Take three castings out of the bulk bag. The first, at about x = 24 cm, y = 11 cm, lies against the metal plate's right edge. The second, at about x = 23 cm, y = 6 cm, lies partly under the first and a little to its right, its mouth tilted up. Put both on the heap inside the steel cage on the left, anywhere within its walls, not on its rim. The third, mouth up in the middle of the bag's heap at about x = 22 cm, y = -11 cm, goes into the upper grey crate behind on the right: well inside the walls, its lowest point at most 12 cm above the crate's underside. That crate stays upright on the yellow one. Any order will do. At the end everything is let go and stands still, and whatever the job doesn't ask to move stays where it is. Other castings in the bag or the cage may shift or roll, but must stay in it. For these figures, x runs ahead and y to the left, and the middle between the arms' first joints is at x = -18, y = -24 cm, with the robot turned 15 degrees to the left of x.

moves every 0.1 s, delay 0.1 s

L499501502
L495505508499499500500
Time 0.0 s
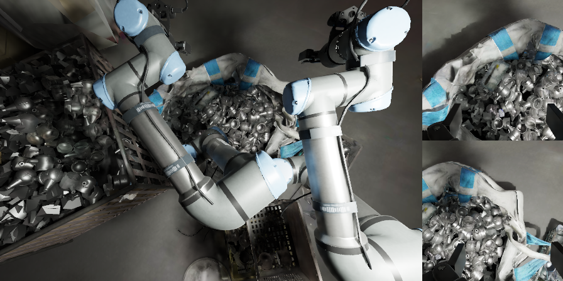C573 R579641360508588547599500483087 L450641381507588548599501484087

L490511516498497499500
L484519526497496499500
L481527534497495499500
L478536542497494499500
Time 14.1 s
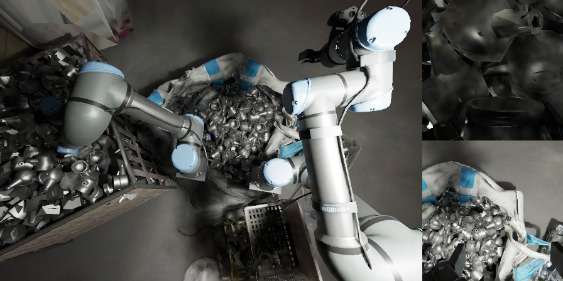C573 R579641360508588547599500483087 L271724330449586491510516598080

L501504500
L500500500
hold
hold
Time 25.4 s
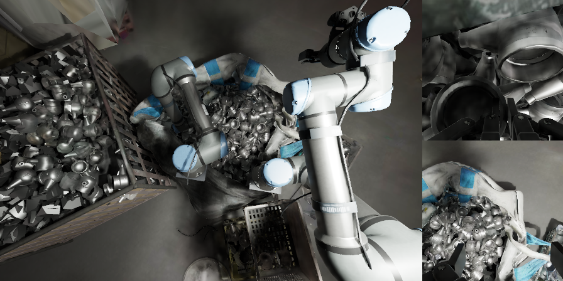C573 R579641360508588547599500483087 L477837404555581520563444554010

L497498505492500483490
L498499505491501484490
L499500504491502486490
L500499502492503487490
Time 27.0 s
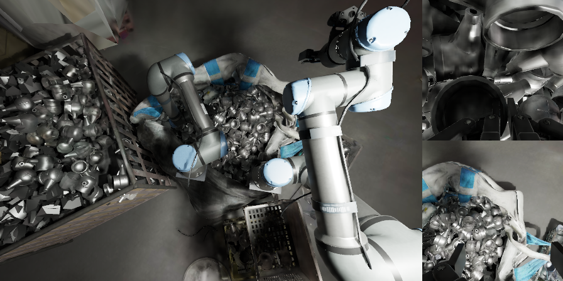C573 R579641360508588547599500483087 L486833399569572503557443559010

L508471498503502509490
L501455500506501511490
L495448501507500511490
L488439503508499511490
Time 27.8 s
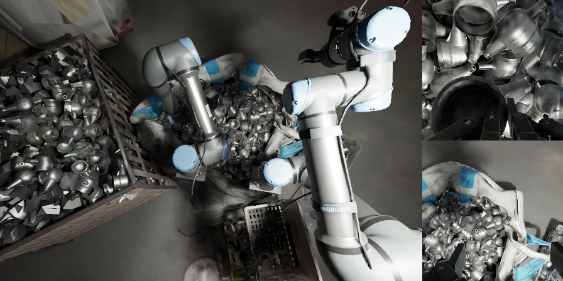C573 R579641360508588547599500483087 L482800399550585513570451551010

L475438498508498510490
L468442493507499508490
L464444490506499507490
L458450484504499506490
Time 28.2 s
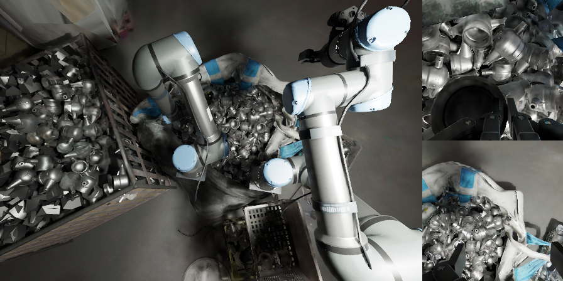C573 R579641360508588547599500483087 L471776397540589522575455548010

L455453482504499507490
L451459479503500506490
L449462477502500505490
L448464476502500504490
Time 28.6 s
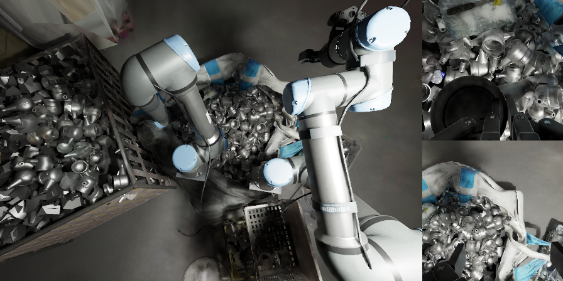C573 R579641360508588547599500483087 L455761389533591525578459547010

L448464475502499504490
L449465476502499504490
L448465475501499504490
L448465475502500504490
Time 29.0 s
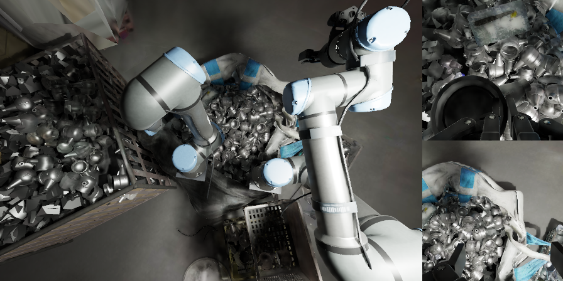C573 R579641360508588547599500483087 L436749380529592526579462547010

L447464476502500504490
L448464476502500504490
L447464476502499504490
L447464475502499504490
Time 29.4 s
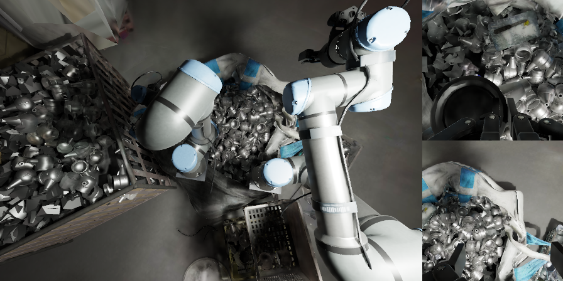C573 R579641360508588547599500483087 L418736371525593528581464546010

L447464476502499504490
L447463476501500505490
L447464475502500505490
L447464475502500505490
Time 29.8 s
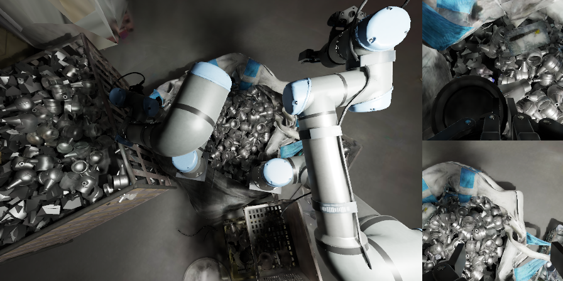C573 R579641360508588547599500483087 L400723362520593530583468546010

L447464474502499504490
L447463475501499504490
L447464474501499504490
L448464475501500504490
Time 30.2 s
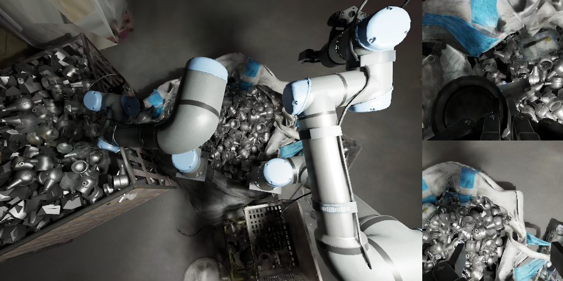C573 R579641360508588547599500483087 L381711353516594532584470546010

L448465475502500504490
L447464475502500504490
L448465474502499504490
L447464474501499504490
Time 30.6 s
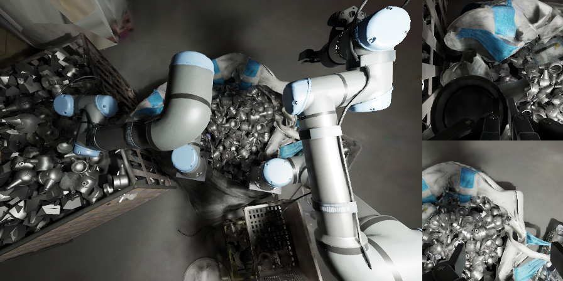C573 R579641360508588547599500483087 L363698343511594534585473546010

L448465474501500504490
L447465475501500504490
L448465474501500504490
L447465474502499504490
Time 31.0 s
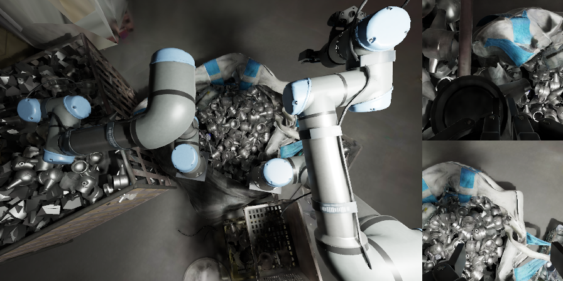C573 R579641360508588547599500483087 L345686334507594535586476546010

L448464474502499505490
L448465474502499504490
L448464475501500504490
L451468476501500504490
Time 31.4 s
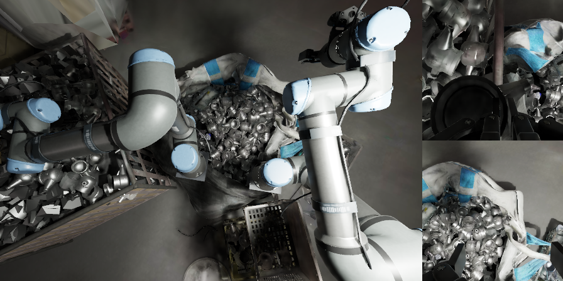C573 R579641360508588547599500483087 L326674325503593536586479546010

L456470478501500504490
L473482487
L487491494
hold
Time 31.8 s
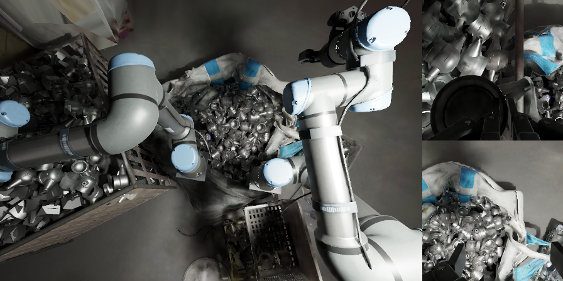C573 R579641360508588547599500483087 L315666320500593537587482546010

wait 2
L488506496
L462523485
L429548469
L408572456
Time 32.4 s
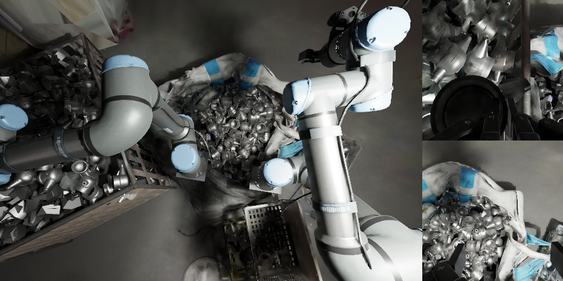C573 R579641360508588547599500483087 L304673315500593537587482546010

L406587450
L421585454
L448563467
L476531484
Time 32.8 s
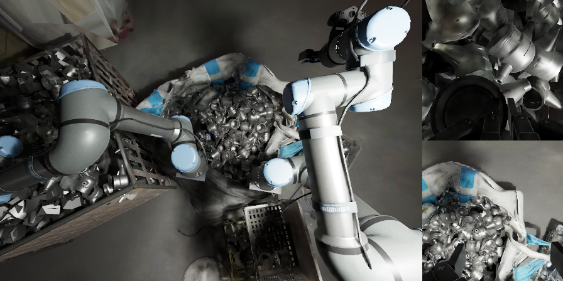C573 R579641360508588547599500483087 L277699301500593537587482546010

L493508495
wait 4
L500501500
L500502500
L500503500
L500504500
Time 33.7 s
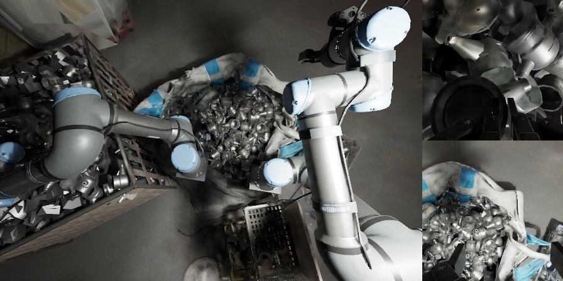C573 R579641360508588547599500483087 L273705298499593537587482546010

L501504500
L501504500
L501504500
L500503500
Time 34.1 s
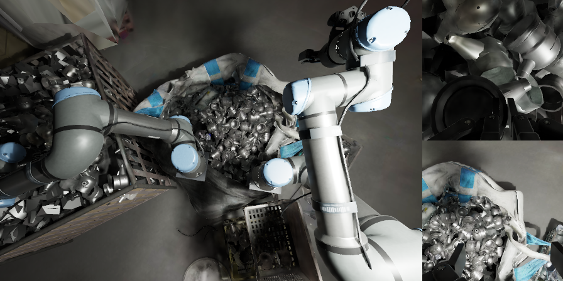C573 R579641360508588547599500483087 L273706298499593537587482546010

L500504500
L501504500
L501504500
L501504500
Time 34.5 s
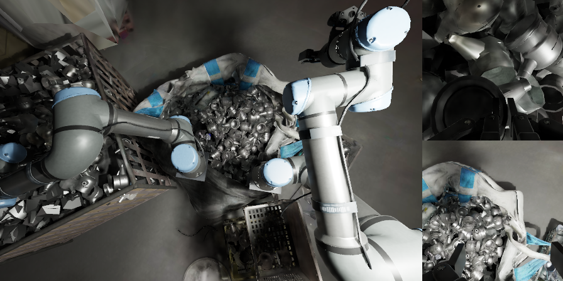C573 R579641360508588547599500483087 L273707298499593537587482546010

L500503500
L501504500
L501504500
L501504500
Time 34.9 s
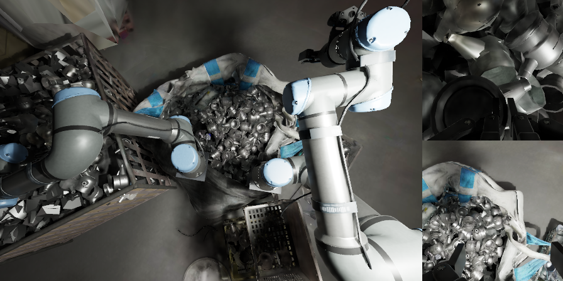C573 R579641360508588547599500483087 L273708298499593537587482546010

L500504500
L500500500
hold
hold
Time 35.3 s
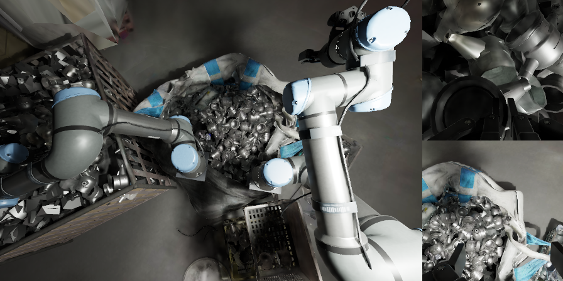C573 R579641360508588547599500483087 L273708298499593537587482546010

hold
L500501500500500500520
L500500500500500500520
L500500500500500500520
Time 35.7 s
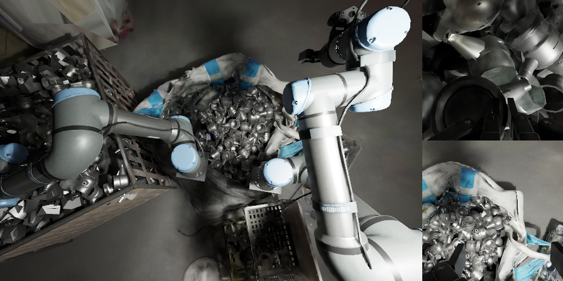C573 R579641360508588547599500483087 L273708298499593537587482546020

L500500500500500500509
hold
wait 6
L500488495
L500476490
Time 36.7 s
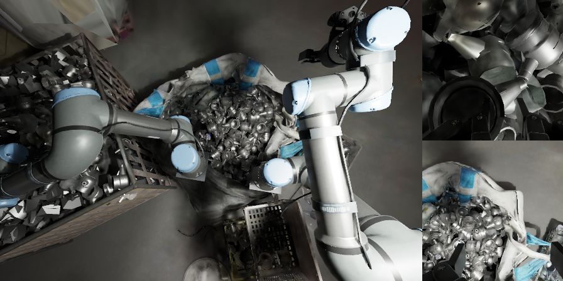C573 R579641360508588547599500483087 L273707298500593537587482546030

L501461484
L501454483
L501450481
L500449480
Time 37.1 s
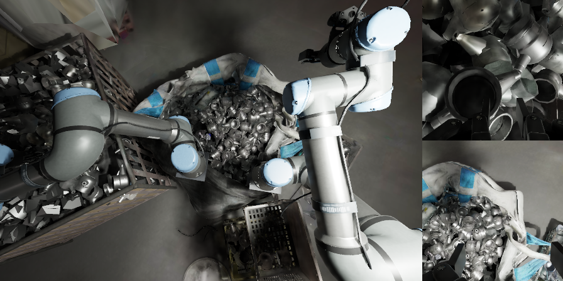C573 R579641360508588547599500483087 L273693292500593537587482546030

L500452481
L500456483
L501473490
L501488496
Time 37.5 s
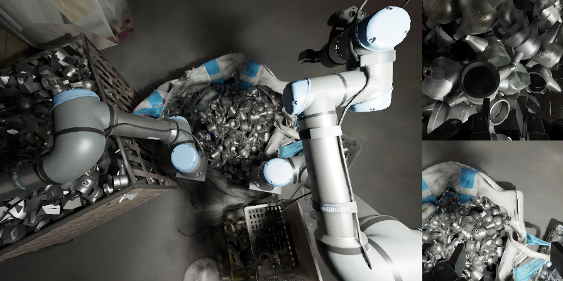C573 R579641360508588547599500483087 L273678286499593537587482546030

hold
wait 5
R499501502
R496504509
R492510519500499501500
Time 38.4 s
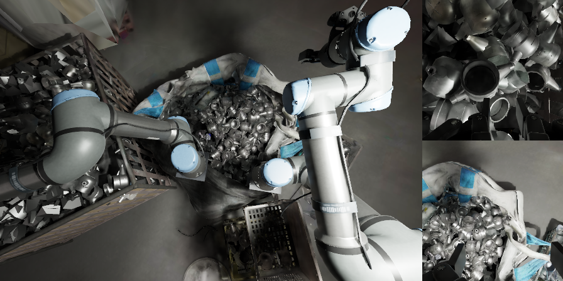C573 R578642361508588547599500483087 L273678286499593537587482546030

R487517530499498501500
R483524539499497502500
R478531546499496502500
R474539552499496503500
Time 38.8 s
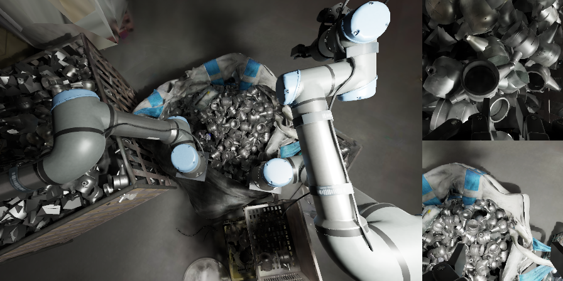C573 R573649373505588547599502486087 L273678286499593537587482546030

R470547556499495502500
R466555558498495503500
R463564557498494503500
R460572555498494504500
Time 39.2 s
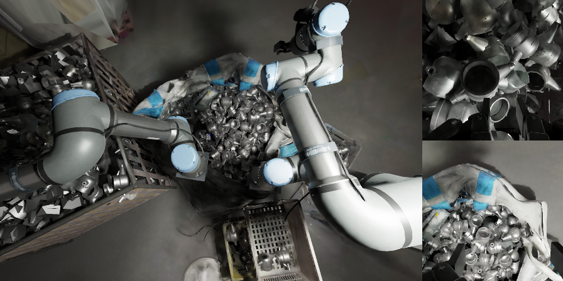C573 R561667394498589545600506492087 L273678286499593537587482546030

R458580551498494503500
R456586546498494504500
R455592539498493504500
R455598530498493504500
